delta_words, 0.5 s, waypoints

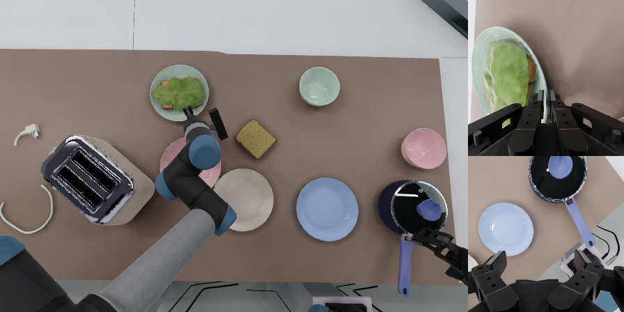R 417 556 -122, 1 100 0, 71 -1 -70, 85. L -133 840 253, -25 80 55, 33 60 -73, 7. Camera 875, 1 99 15, 100 -1 0

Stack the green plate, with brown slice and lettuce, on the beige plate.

R right 0 L right 2 up 23 near 7 cw 1 close 7
